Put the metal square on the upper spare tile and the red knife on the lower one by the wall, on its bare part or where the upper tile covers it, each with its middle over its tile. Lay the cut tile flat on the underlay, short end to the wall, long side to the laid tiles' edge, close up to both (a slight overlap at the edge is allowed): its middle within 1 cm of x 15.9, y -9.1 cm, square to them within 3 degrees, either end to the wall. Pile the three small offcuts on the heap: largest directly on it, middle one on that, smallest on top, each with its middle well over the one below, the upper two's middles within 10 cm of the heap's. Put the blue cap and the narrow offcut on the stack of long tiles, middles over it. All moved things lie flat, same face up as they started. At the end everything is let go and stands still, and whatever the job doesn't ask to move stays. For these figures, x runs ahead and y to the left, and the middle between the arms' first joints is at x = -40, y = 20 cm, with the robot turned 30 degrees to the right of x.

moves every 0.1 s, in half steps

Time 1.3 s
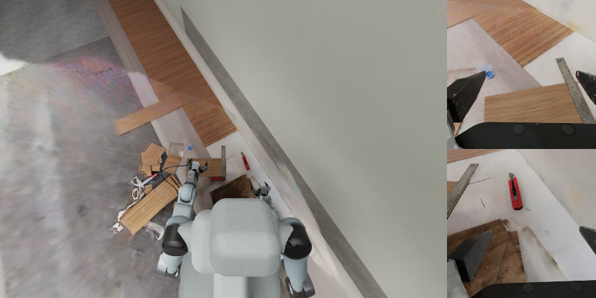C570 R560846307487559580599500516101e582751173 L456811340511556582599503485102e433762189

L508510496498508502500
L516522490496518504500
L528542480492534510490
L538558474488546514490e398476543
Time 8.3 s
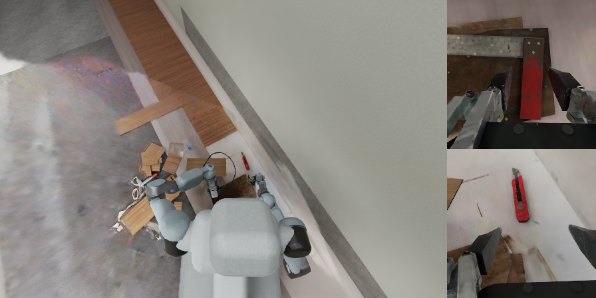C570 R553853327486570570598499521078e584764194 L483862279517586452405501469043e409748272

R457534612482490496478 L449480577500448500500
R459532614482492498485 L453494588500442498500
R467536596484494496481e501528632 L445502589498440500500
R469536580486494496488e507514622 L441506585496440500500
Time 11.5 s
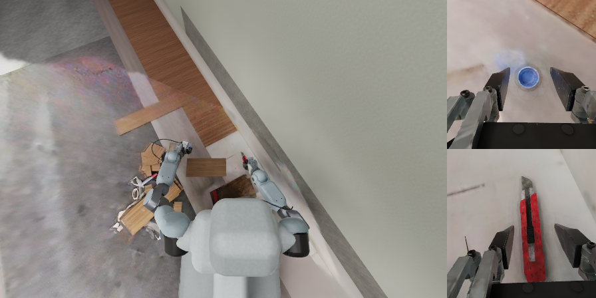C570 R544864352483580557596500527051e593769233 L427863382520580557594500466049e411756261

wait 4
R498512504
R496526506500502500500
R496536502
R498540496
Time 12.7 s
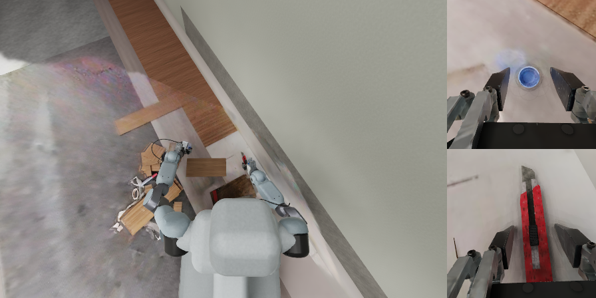C570 R543872353484580558596500527051e591769237 L427863382520580557594501466049e411756261

R502504498500500500462
R502502496500500500462
R502504496498500500473
R502504496498500500487
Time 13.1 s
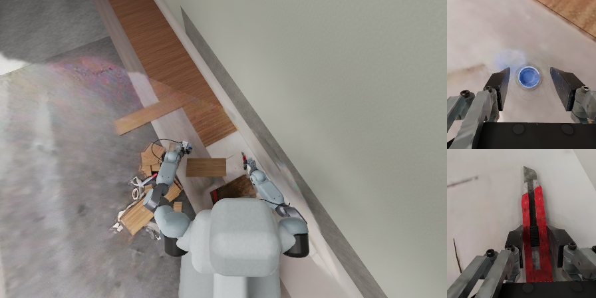C570 R543872353484580558596500527027e591769237 L427863382520580557594501466049e411756261

R502504496500500500487
R502504496500500500487
R502502496
R502502496
R502502496
R502502496
R502482498
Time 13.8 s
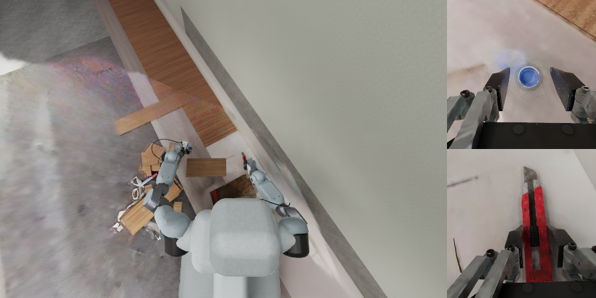C570 R543872353484580557596500527027e592769236 L427863382520580557594501466049e411756261

R502462496
R492438468
R483422440504498502490
R473450402
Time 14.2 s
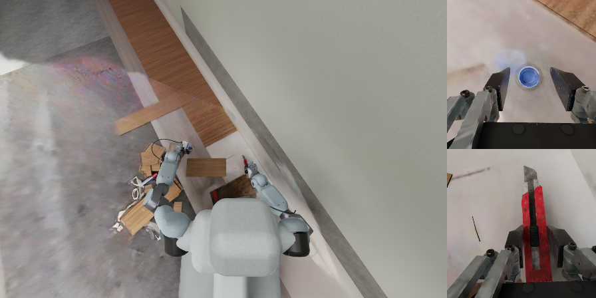C570 R544863341484581556596499527027e597767226 L427863382520580557594501466049e411756261

R473472390504496502490e541474422
R473488378502494502490e541470424
R473488378502494502490
R473494384
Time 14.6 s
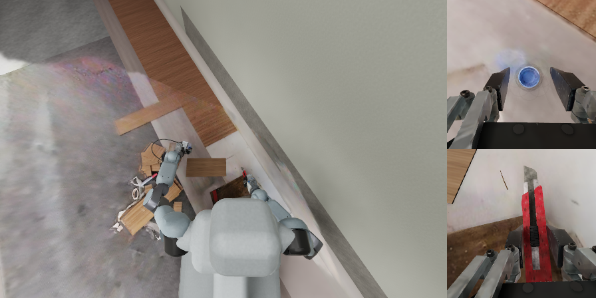C570 R540862316483581556595499530027e604762211 L427863382520580557594501466049e411756261

R475504388502496502490
R483526432
R488544476
R496536504
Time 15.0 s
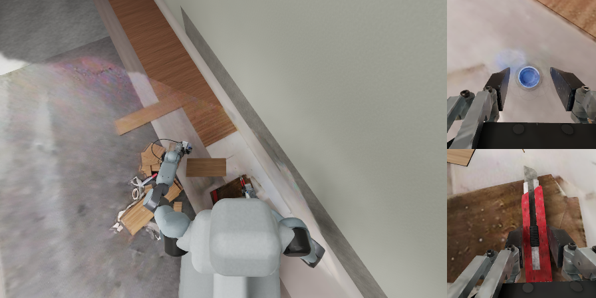C570 R538869303482581556595500532027e604759204 L427863382520580557594501466049e411756261

R498524506
R496508508
R496500508
R496500506
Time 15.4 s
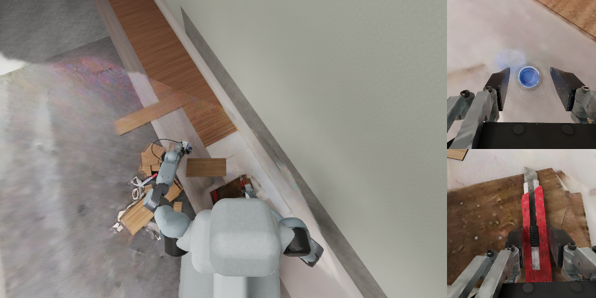C570 R538871303482581556595500532027e603760205 L427863382520580557594501466049e411756261

R496500506
R496500506
R496500506
R496500506
R496500506
R496500506502500502515 L498514498
R496500506502500502515 L496528494
R496498504500500502511 L500538492
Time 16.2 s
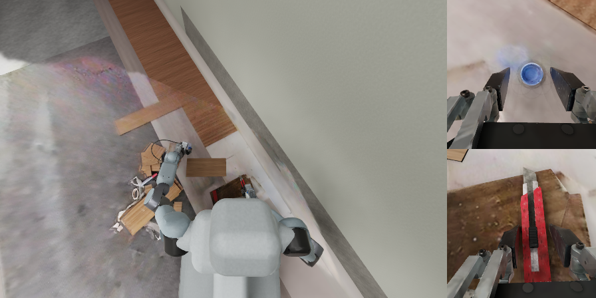C570 R538871304481580557595500531039e604760205 L426867381520580557594501466049e413756262

R494498502 L504538496
R494478502 L502528500
R494458502 L500518500
R496426510516502506500 L500508500
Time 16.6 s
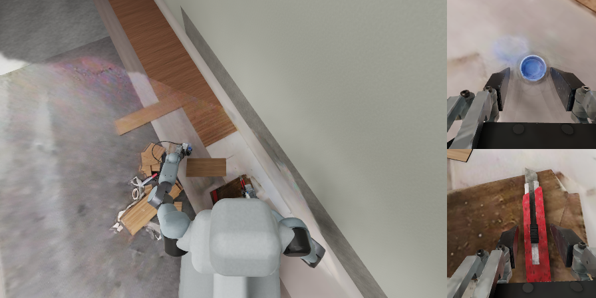C570 R538866303481580557595500532040e605758203 L426871381520580557594501466049e416757265

R494406516528502510500 L504504500
R494428506522500508500 L506500500500502500467
R494446508516500506500 L506500500500502500467
R498470510510500502500 L506498502500502500477
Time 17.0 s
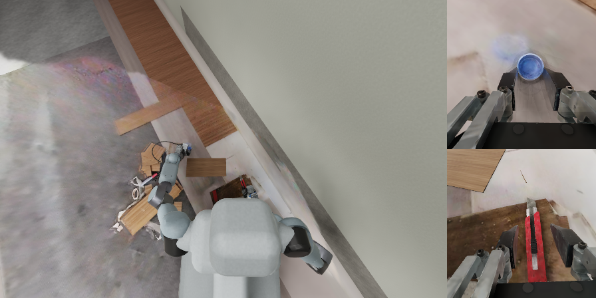C570 R538855303477571566595500532040e610754199 L426872380520580557594501466029e416757265

R498486508 L504498502500502500488
R498490510 L504500500500500500488
R498490510 L502500500500500500488
R496490510
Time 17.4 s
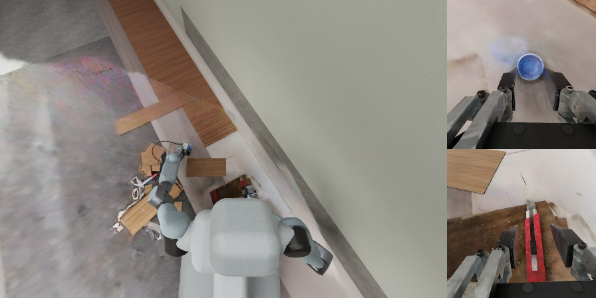C570 R538854303477570567595500532040e610753198 L426871381520580557594501465029e416757265

R498494508
R498496504
hold
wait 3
L500480498
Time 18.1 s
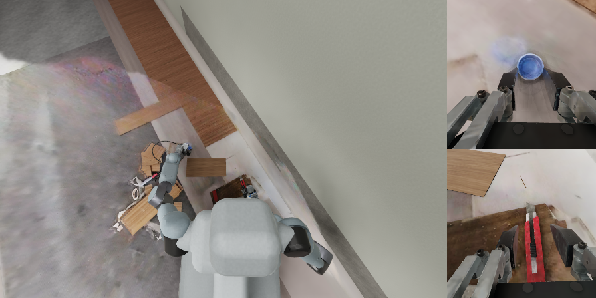C570 R537853304477570568595500532040e610753199 L427871380521580556594500465029e415757264

L500460498
L488424482502496500490
L482400462502494500490
L471430424504490500490
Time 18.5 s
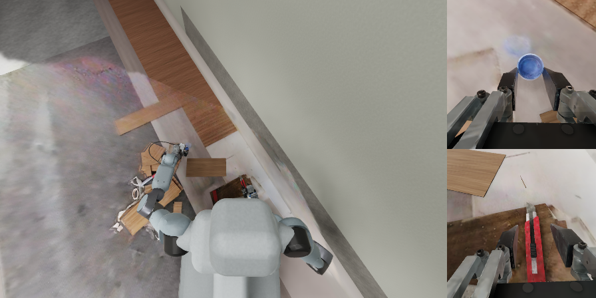C570 R537853304477570568595500532040e610753199 L422858374517580557595501470029e404754251

L465466402504486498490
L459500374500484498490
L451496379500482500490
L451494379500482500490
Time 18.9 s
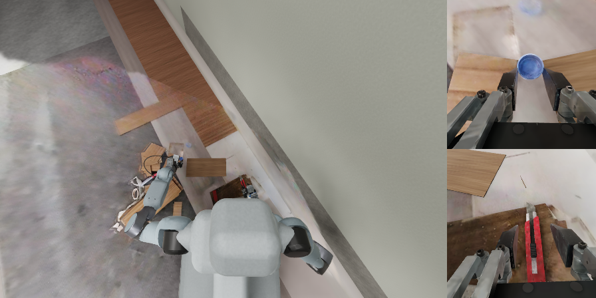C570 R537853304477570568595500532040e610753199 L412856350510580559598500483029e395750227

L451494381502484500490
L449496379500484500490
L447498379500482500490
L445496381500482502490
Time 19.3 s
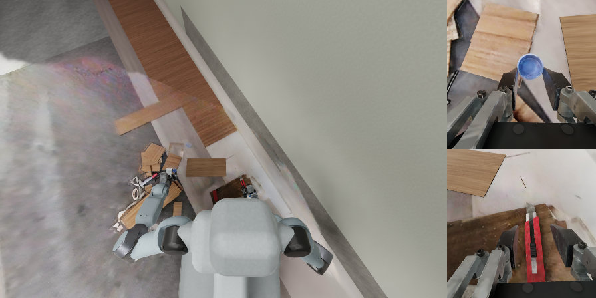C570 R537853304477570568595500532040e610753199 L403856328504579561600500494029e391742210

L447498377498482502490
L447496379500482500490e503452414
L445496379500482500490e511454416
L447502379500480500490
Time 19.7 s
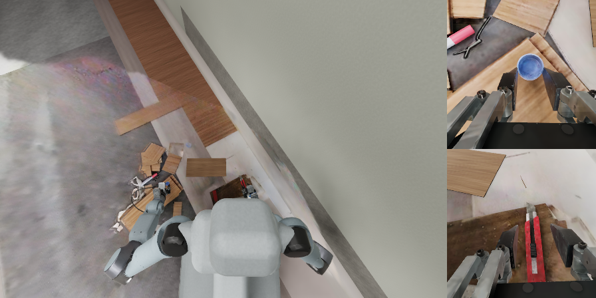C570 R537853304477570568595500532040e610753199 L391856301494579560600500509029e391732192

L447502385500480500490
L465522422498488500490
L478538458
L490534488
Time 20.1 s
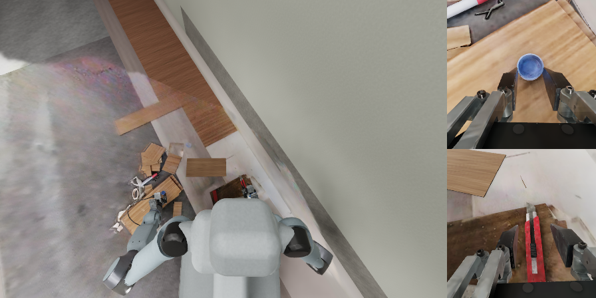C570 R537853304477570568595500532040e610753199 L385861286490580559599500516029e394729185

L494526496
L498512504
L498502504
L498500504
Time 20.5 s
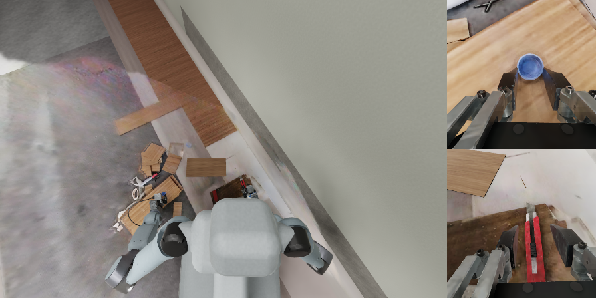C570 R537853304477570568595500532040e610753199 L384863286490580559599500516029e395731185

L498500504
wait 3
L498500504
L498500504500498502516
L498500504500498502516
L500498504502500500512
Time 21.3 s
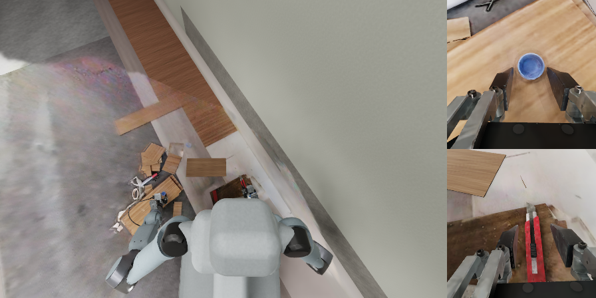C570 R537853304477570568595500532040e610753199 L384863286489580559599500517042e395731185

L502498504
hold
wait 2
L500480500
L502462500
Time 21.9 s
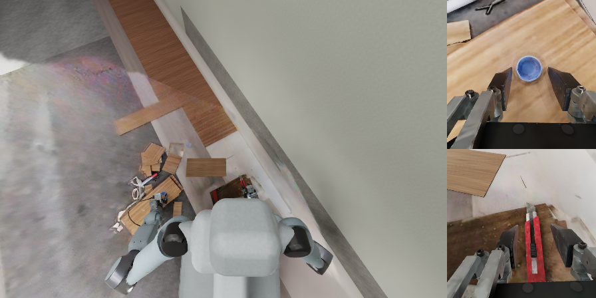C570 R537853304477570568595500532040e610753199 L384861286489580560599500517043e394729184

L526452468492506500510
L555452437486510498510
L577474413482512496518
L583494405480514498513
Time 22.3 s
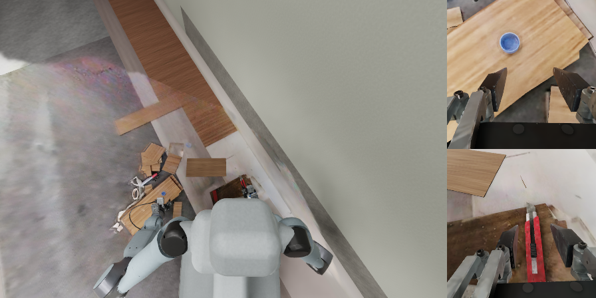C570 R537853304477570568595500532040e610753199 L395854273493585552599501510059e392718179

L585504403478516498520
L587508401476516496514
L565532427484512498512e514506484
L545558450492506498506e526538488
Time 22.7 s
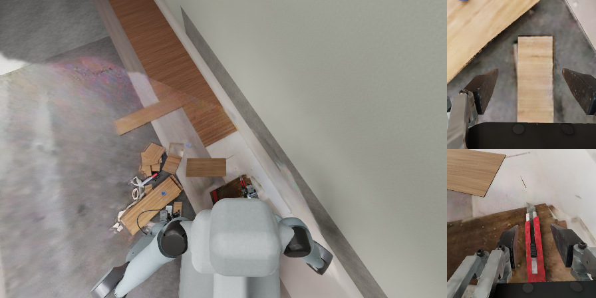C570 R537853304477570568595500532040e610753199 L409859256499591541600501501077e392715177

L520556474
L502540492
L498518502
L500506500
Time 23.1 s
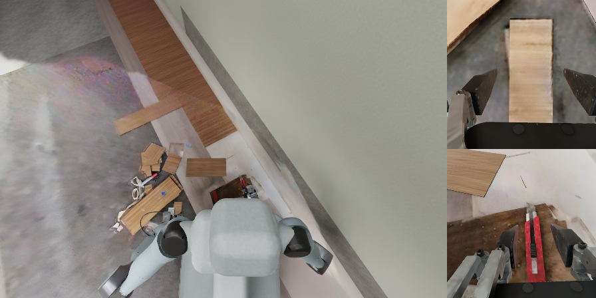C570 R537853304477570568595500532040e610753199 L411866254499592540600501501079e395721177

hold
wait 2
L502514494
L506526492498502500500
L504534492
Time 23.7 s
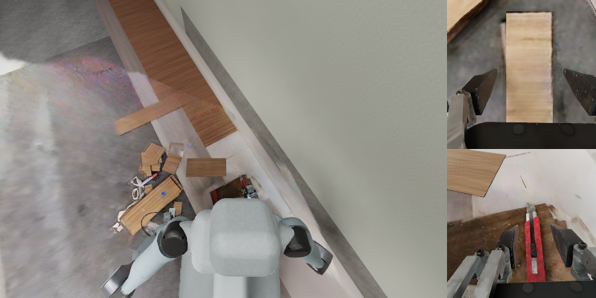C570 R537853304477570568595500532040e610753199 L412869253500592539600501500079e396723177

L500534498
L498526498
L498516498
L498508500
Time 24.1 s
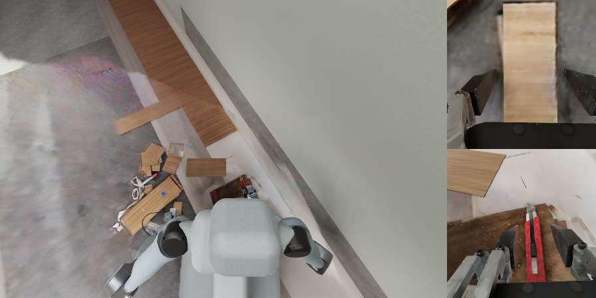C570 R537853304477570568595500532040e610753199 L411873253500592539600501500080e397726178

L500504500
L500504498500500500467
L502504496500500500467
L500500500
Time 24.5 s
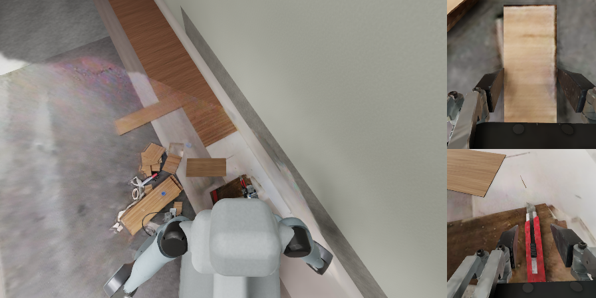C570 R537853304477570568595500532040e610753199 L412872253500592540600500500062e397726178

L500500500500500500511
L500496502500500500511
L502496502500500500509
L498498500
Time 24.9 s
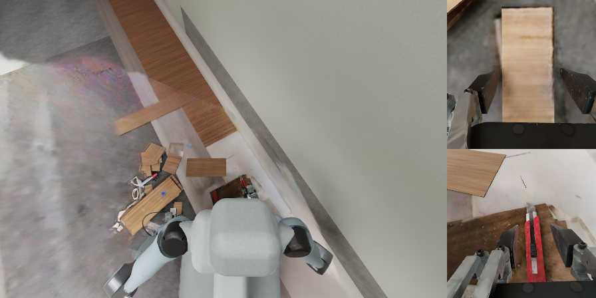C570 R537853304477570568595500532040e610753199 L412872254500592539600500499071e397725178

hold
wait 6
L500488500
L500474500
L498458500500500500508
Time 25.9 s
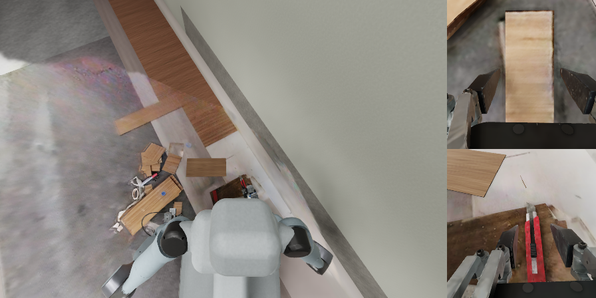C570 R537853304477570568595500532040e610753199 L412868253499592539600501500073e396723177

L496450500500498500508
L500478500500500500506
L504508502
L502512500
